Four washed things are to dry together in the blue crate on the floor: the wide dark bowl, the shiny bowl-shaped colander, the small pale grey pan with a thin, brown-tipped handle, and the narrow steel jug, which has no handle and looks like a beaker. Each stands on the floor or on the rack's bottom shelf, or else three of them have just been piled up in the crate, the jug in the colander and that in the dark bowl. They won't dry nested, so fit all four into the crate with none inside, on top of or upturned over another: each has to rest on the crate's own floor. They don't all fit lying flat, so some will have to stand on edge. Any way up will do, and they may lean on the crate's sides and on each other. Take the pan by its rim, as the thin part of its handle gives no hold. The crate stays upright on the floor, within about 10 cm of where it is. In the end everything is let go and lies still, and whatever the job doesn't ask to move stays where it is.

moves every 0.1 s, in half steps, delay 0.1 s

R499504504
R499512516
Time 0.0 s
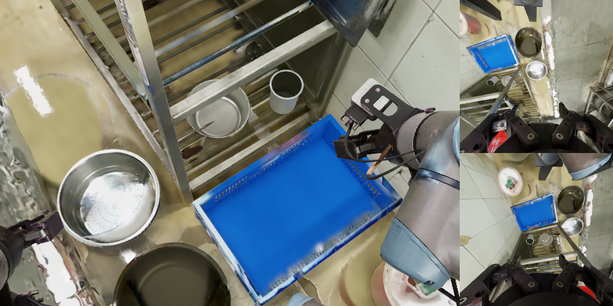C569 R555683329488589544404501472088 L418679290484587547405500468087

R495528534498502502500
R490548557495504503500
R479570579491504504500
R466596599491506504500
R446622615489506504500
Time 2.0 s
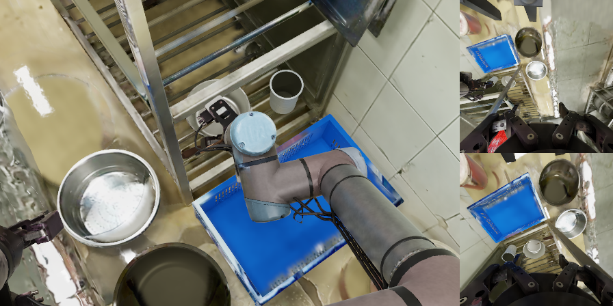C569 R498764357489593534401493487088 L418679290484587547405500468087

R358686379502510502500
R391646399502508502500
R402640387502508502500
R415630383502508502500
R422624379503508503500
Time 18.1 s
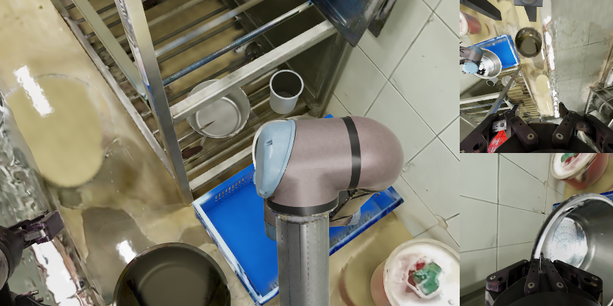C569 R568805373558562552452578461004 L418679290484587547405500468087

R666500526503508468496
R638502513502506474496
R603502506500506480496
R567502502501504488496
R539500500500502492496
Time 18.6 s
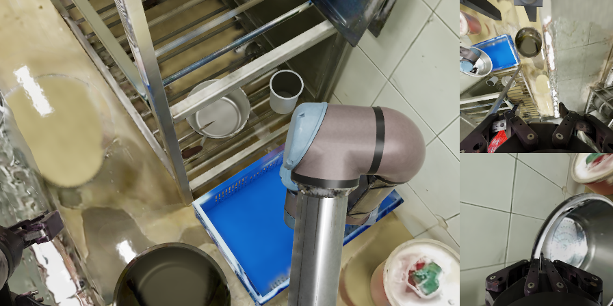C569 R591805377568552551463585463004 L418679290484587547405500468087

R520500500
R510500500
R506500499
hold
hold
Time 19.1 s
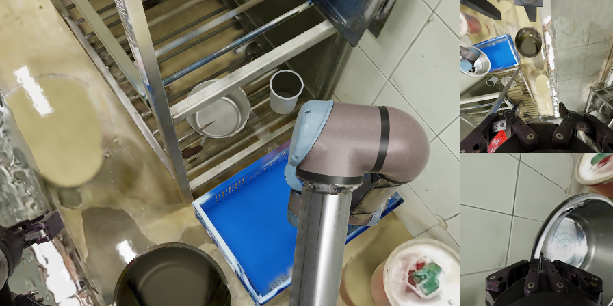C569 R594805378570550551465586463004 L418679290484587547405500468087

hold
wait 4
R502512502
R505524505
R507534508
R509536508
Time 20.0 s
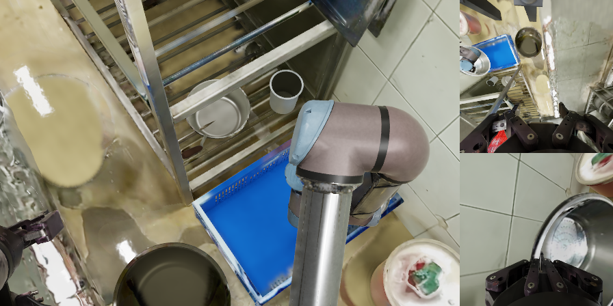C569 R595806378570550551465586463004 L418679290484587547405500468087

R509540508
R509542508
R510544508
R509540508
R510542508
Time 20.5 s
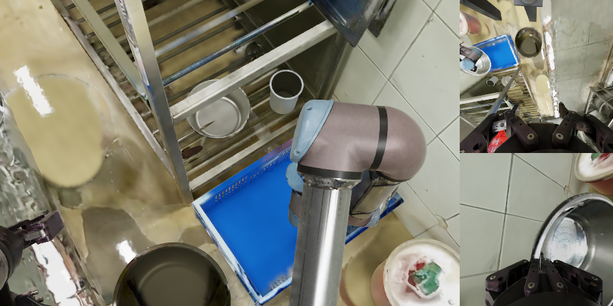C569 R596812379570550551465586463004 L418679290484587547405500468087

R510542508
R510544508
R509540508
R509542508498500502496
R510542508
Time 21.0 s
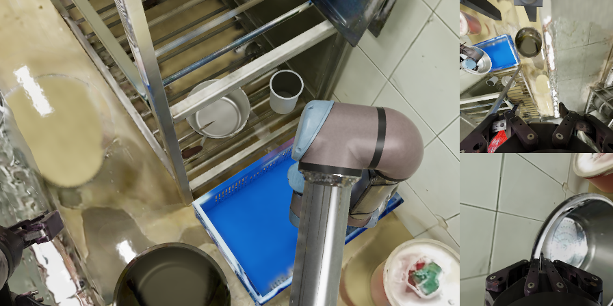C569 R598818380570550551465586463004 L418679290484587547405500468087

R510544508
R510542508
R510542508
R510544508
R510544508
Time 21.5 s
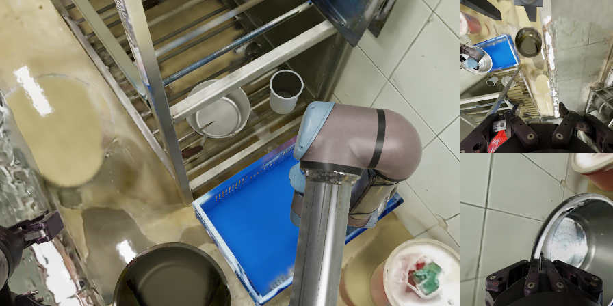C569 R599824381570551550464586463004 L418679290484587547405500468087

R509542508
R509542508
R509542508
R510544508
R510540508
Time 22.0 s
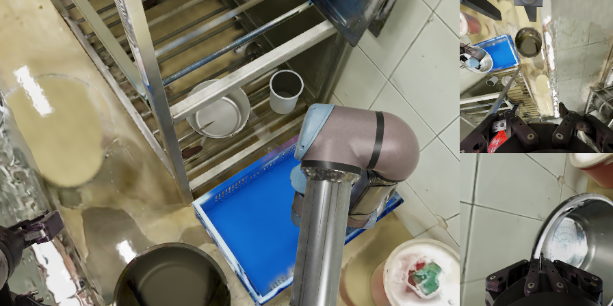C569 R601831382570551550464586463004 L418679290484587547405500468087

R509540508
R509538508
R509536508
R507534506
R507532506
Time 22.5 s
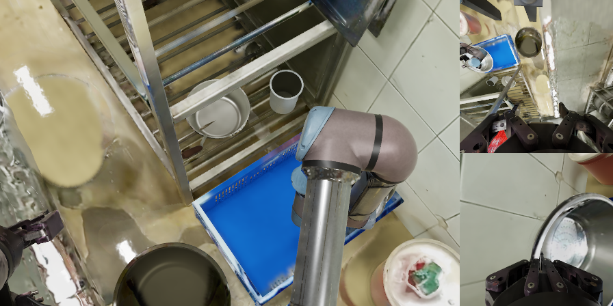C569 R602837384570551550464586463004 L418679290484587547405500468087

R505526505
R505522505
R505520503
R505520503
R503520503
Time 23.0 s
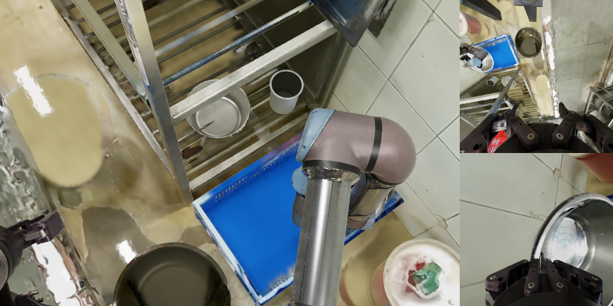C569 R603841384570551550464586463004 L418679290484587547405500468087

R503518503
R503516503
R503516503
R503514503
R502512502
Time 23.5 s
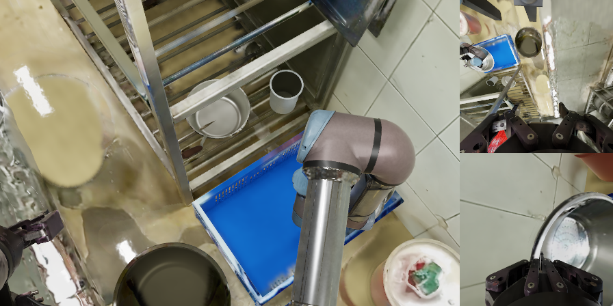C569 R604843385570551550464586463004 L418679290484587547405500468087

R502512502
R502510502
R502510502
R502508502
R502508502
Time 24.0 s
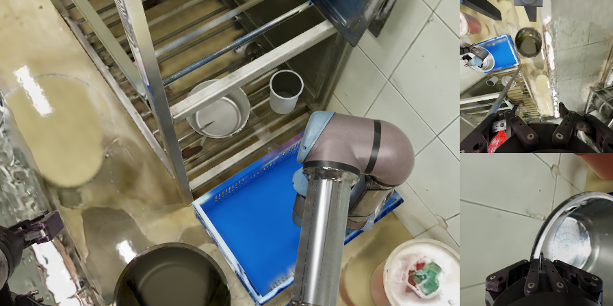C569 R604845385570551550464586463004 L418679290484587547405500468087

R500508500
R500508500
R500508500
R500508500
R500506500
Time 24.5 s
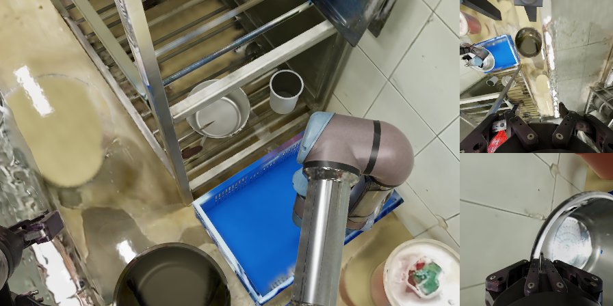C569 R604846385570551550464586463004 L418679290484587547405500468087

R500506500
R500506500
R500506502
R500506502
R500504502
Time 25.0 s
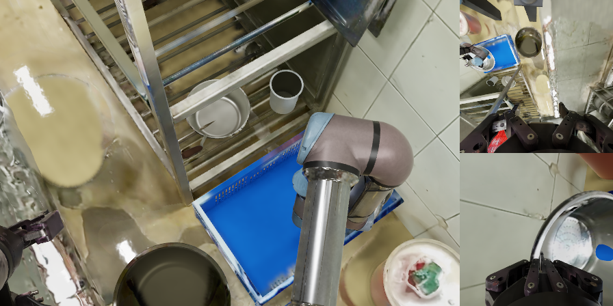C569 R604847385570551550464586463004 L418679290484587547405500468087

hold
hold
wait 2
R498500500498500500526
R498500498498500500526
R490494492498500500526
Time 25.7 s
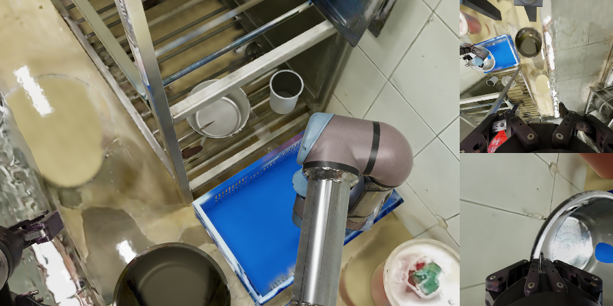C569 R604847385570551550464585462004 L418679290484587547405500468087

R483486486500500500526
R475478482500500500520
R470474479500500500505
R470476479
R471470482
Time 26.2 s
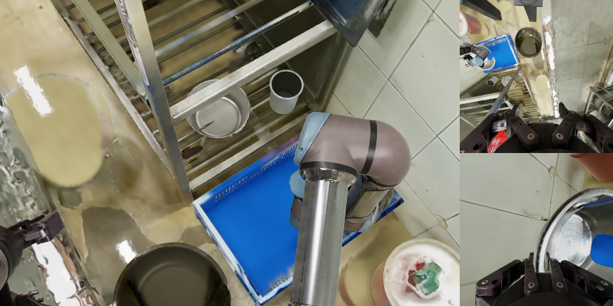C569 R602846383570551550464585462030 L418679290484587547405500468087

R473466482
R475462482
R477460485
R477460485
R484470488
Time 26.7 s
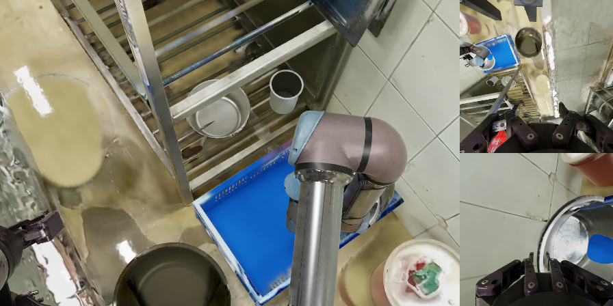C569 R598841380570551550465585462030 L418679290484587547405500468087

R490478492
R493488494
R497492497
R498496500
hold
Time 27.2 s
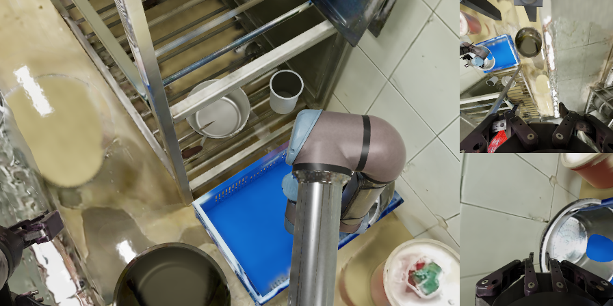C569 R596838379570551550465585462030 L418679290484587547405500468087

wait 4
R485504503498498502500
R443510506491490504500
R381520509480478508500
R309530502467464511500
R242538483454452513500
R281532479461460510500
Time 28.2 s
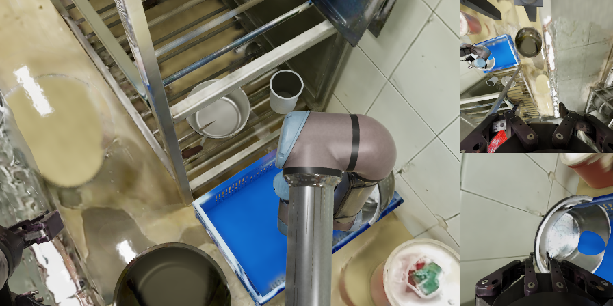C569 R584840380564557551465581453030 L418679290484587547405500468087

R247536448453454508500
R225538410445448507500
R278530417456458505500
R260530379449454501500
R262526344445452498500
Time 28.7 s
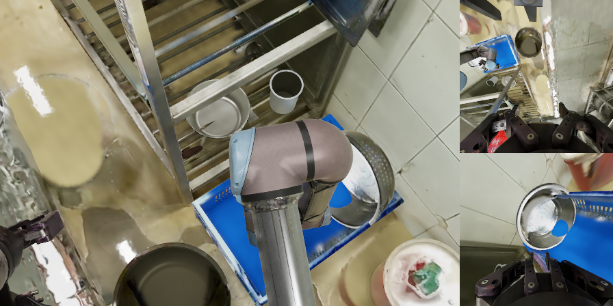C569 R545845372549572549477565427030 L418679290484587547405500468087

R314520368456462497500
R319516342454460494500
R341510335455462492500
R362506335459464491500
R393504360467472491500
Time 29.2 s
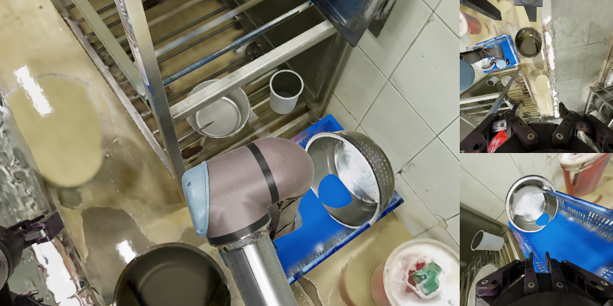C569 R516848351541583539495545411030 L418679290484587547405500468087

R431502401477480493500
R460502438487488495500
R480500467493494496500
R491500484
R495500493
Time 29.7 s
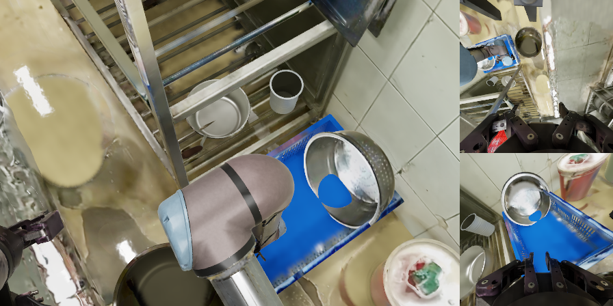C569 R505848337540585533506534406030 L418679290484587547405500468087

hold
hold
hold
hold
hold
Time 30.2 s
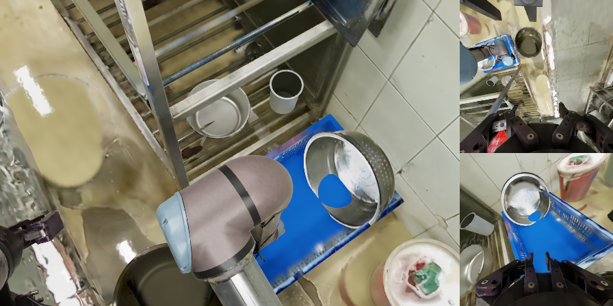C569 R505848336540585533507533406030 L418679290484587547405500468087

R493506503498498502500
R472522506494494501500
R441546508485486501500
R404576508475476501500
R364602503463466500500
R329624496454458502500
R299636483446450503500
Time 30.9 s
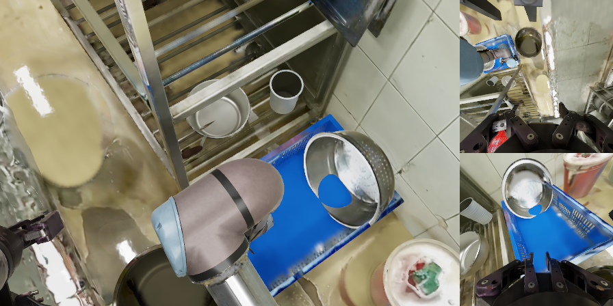C569 R494856337537588528515525404030 L418679290484587547405500468087

R278642468440446501500
R325610468453456502500
R316606452449454501500
R312600435447454501500
R296598413440450501500
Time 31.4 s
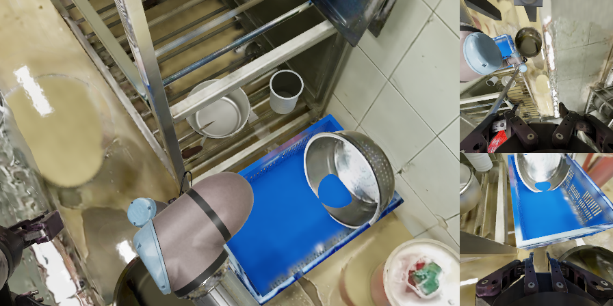C569 R465874334531594512538499408030 L418679290484587547405500468087

R288592393438446503500
R293580378436448503500
R311564369440450503500
R334548368444456502500
R361534376453462502500
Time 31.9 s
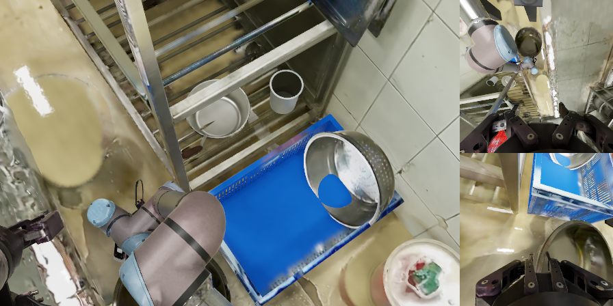C569 R434887319529595490561473425030 L418679290484587547405500468087

R392524393461470502500
R424516418471478500500
R455510445482486500500
R475508466488492499500
R490506481494496501500
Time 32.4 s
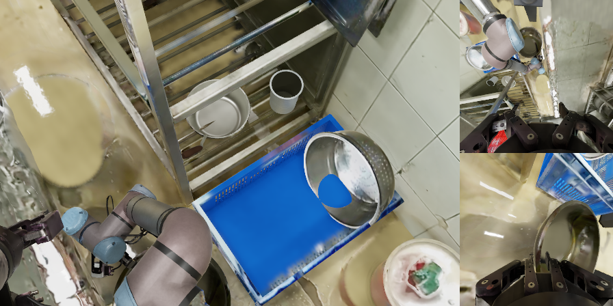C569 R418890305531592477571461441030 L418679290484587547405500468087

R496506489
R499504494
R501504494
R501504496
R502504498
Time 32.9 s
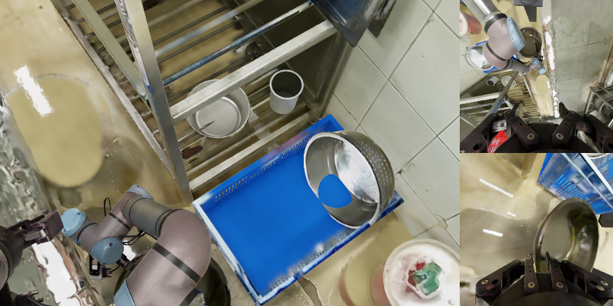C569 R417890304531592476572460443030 L418679290484587547405500468087

hold
hold
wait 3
R505510497500500498506
R507520495500500500506
R510530492500500500506
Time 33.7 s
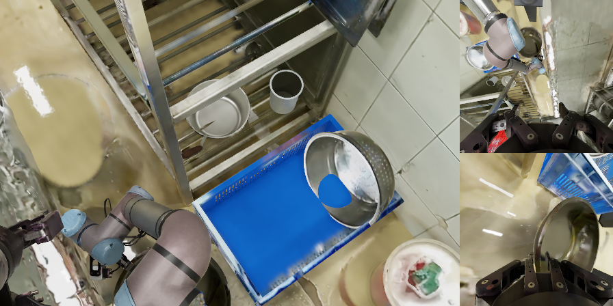C569 R417891303531592475572460443030 L418679290484587547405500468087

R508534491500500500506
R508534491
R508532491
R506528493
R505526495
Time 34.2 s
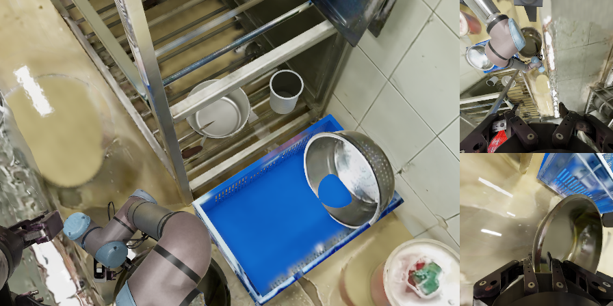C569 R419896302532592475572460443036 L418679290484587547405500468087

R505524495
R503522495
R503520495
R503518495
R503516497
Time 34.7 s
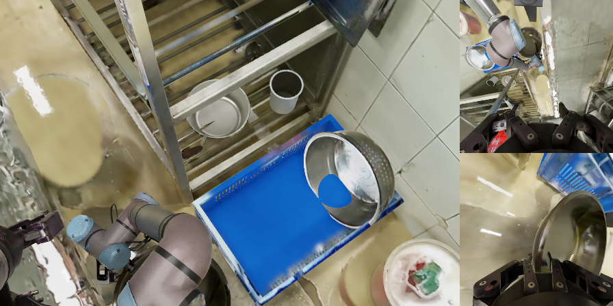C569 R420900301532592475572460443036 L418679290484587547405500468087

R501516496
R501514496
R501512496
R501510496
R500510498
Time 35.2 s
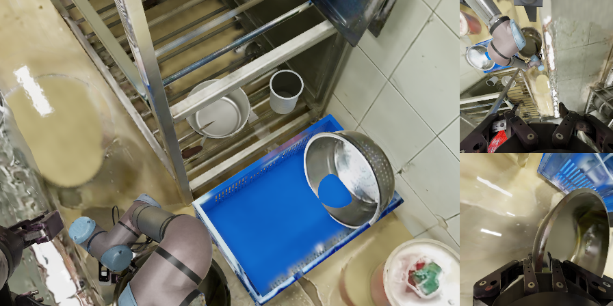C569 R421902300532592475572460443036 L418679290484587547405500468087

R498508498
R498508498
R498508498
R498506498
R498506498
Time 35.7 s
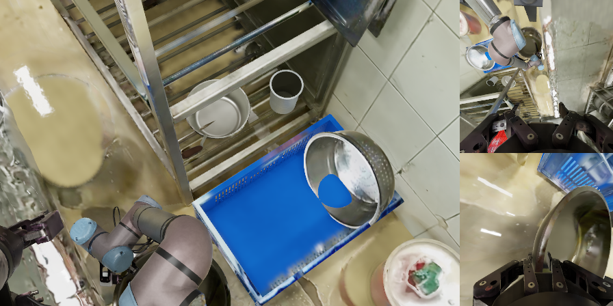C569 R421904300532592475572460443036 L418679290484587547405500468087

R498506498
R498506498
R498508498
R498508498
R498508498
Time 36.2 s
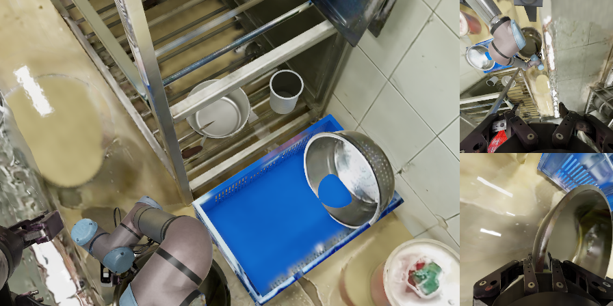C569 R422905300532592475572460443036 L418679290484587547405500468087

R498504500
hold
hold
hold
hold
R498500500500500500464
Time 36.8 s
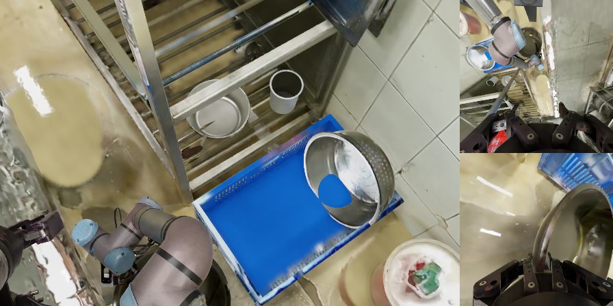C569 R422906300532592475572460443036 L418679290484587547405500468087

R498500500500500500464
R500498500500500500464
hold
R500498500500500500472
R500498500500500500487
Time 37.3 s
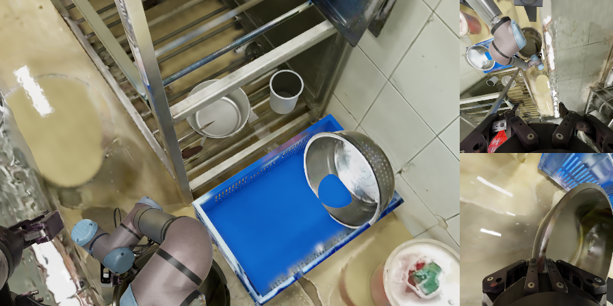C569 R422905300532592475572460443009 L418679290484587547405500468087

R500496500
hold
R500484500
R500472502
R498462502
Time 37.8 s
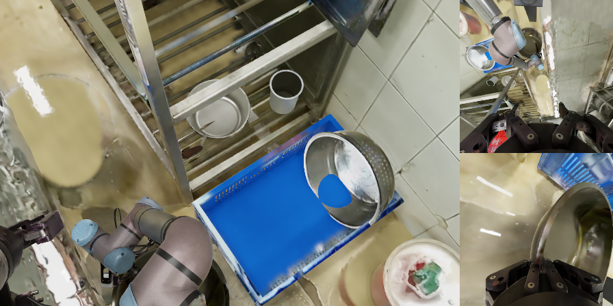C569 R422905299532592475572460443004 L418679290484587547405500468087

R497454503
R497450503
R498450502
R498450502
R498450502
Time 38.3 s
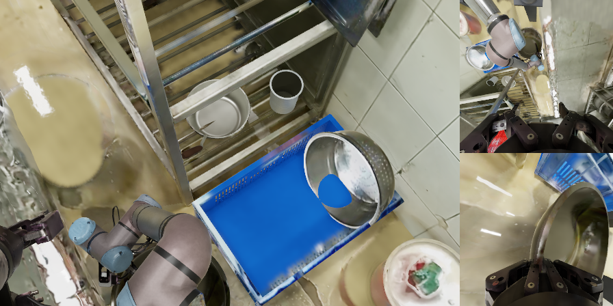C569 R422899299532592475572460443005 L418679290484587547405500468087

R498450502
R498448502
R498448502
R498450502
R498462502
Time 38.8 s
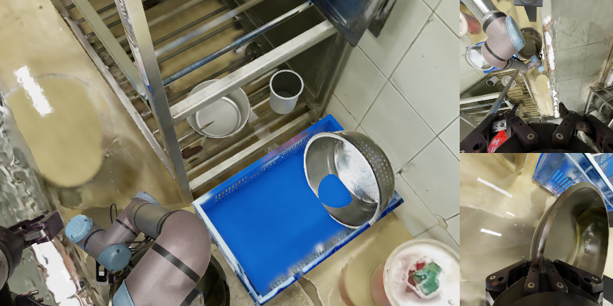C569 R422892300532592475572460443005 L418679290484587547405500468087

R500474502
R500484502
R500490502
R498494502
R498496502
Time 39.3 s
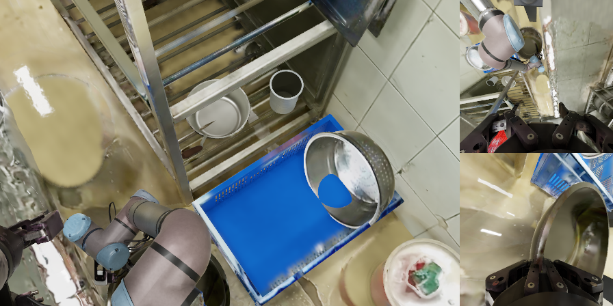C569 R422888300532592475572460443005 L418679290484587547405500468087

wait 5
R498494502500498502496
R495476503497496505496
R489448504493490513496
R487416503489484522496
R483380504487476532496
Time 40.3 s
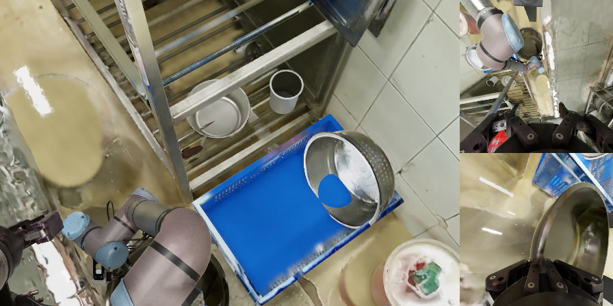C569 R421885300530592475574461445005 L418679290484587547405500468087

R483346502485468540496
R486314497483460550496
R494288490484454556496
R502266480486448563496
R515252466490444567496
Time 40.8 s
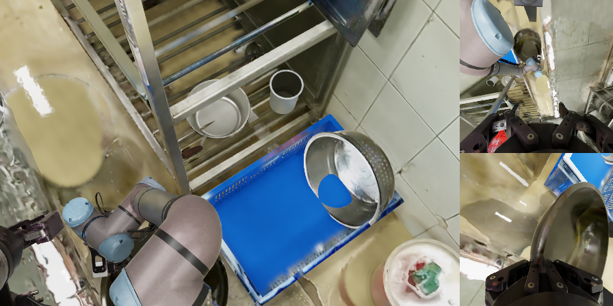C569 R418861300514595471589475462005 L418679290484587547405500468087

R529246453493440572496
R527306459496454556496
R538308449500452557496
R548310439504450558496
R559300425509446563496
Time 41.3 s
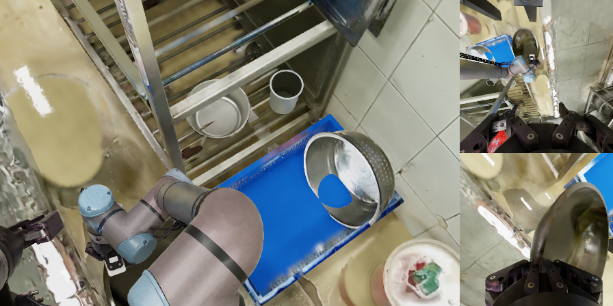C569 R421827295491594468599506489005 L418679290484587547405500468087

R570298413512444566496
R576310404516444567496
R578328402517448563496
R574352403518452557496
R568378412518458549496
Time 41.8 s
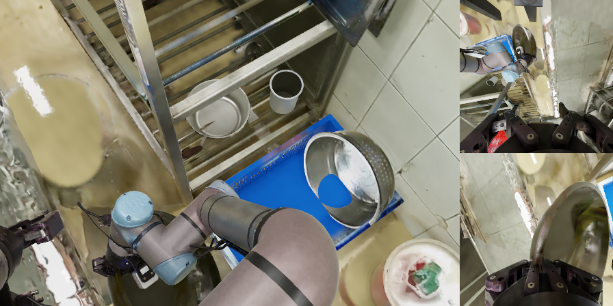C569 R431797283469589468591538517005 L418679290484587547405500468087

R557406424516466540496
R543434444512476529496
R526460463508484518496
R515478479506492511496
R508490490503496505496
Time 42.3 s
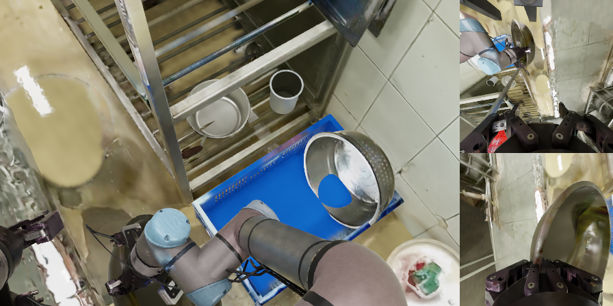C569 R438784272457585468578552535004 L418679290484587547405500468087

R503496495
R503498497
hold
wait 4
R504504509
R516512528
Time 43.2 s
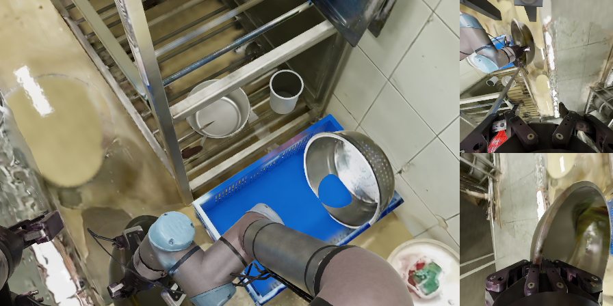C569 R439783271456584468576553536004 L418679290484587547405500468087

R539524557502498500496
R564540592
R595556621
R623566643500496500496
R651574655498496502496
